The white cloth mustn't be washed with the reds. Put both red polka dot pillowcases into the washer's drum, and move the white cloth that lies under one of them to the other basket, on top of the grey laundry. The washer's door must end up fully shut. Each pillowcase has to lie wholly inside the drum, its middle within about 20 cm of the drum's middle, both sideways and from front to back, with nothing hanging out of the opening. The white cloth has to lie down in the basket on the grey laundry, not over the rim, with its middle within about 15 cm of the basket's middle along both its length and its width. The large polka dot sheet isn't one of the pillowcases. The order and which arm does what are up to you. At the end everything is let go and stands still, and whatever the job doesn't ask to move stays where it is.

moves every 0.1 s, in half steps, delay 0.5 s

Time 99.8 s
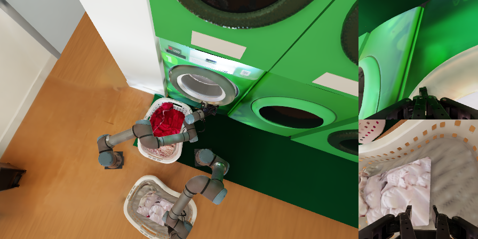C576 R482955145473593525570537438042 L588917388584529546447523582000

R500478500
R500486500
R500490500
R498494500
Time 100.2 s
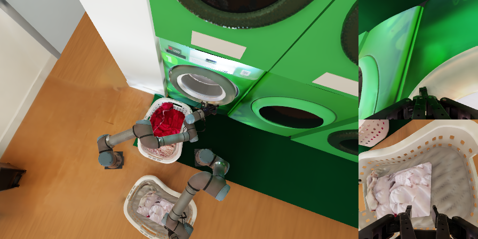C576 R484940144475594523570534438042 L588917389584529547446523581000

L502496498
L502496498
L502494498
R500504500 L502494498
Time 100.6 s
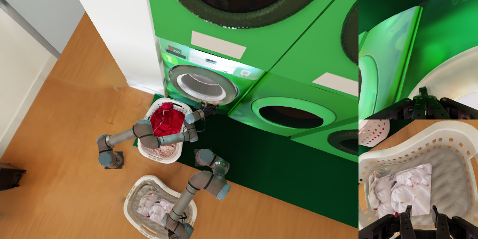C576 R484937143475594522571534438042 L588917390583529547446523581000

R500504500 L502496498
R500504500
R500504500
R502504500
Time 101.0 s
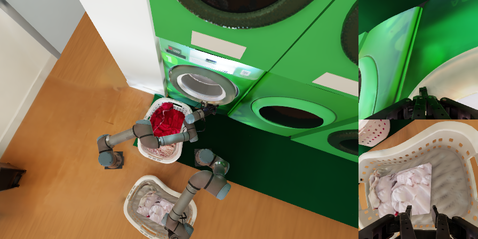C576 R484936143475594522571533438042 L588917390583529547446523581000

R502504502
R502504502
hold
hold
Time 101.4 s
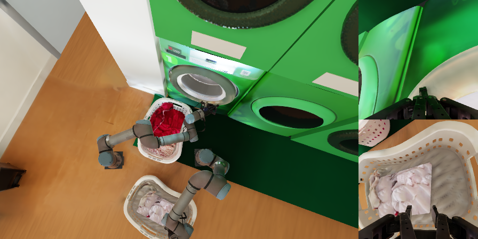C576 R484936143475594522571533438042 L588917390583529547446523581000

hold
hold
hold
L501502506
L503504510
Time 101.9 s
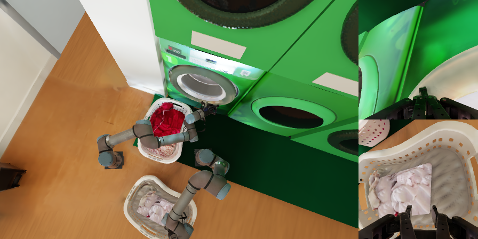C576 R484937144475594522571533438042 L588917389584529547446523581000

L504504515
L504504517
L502504514
L503502510
L501502506
L500502504
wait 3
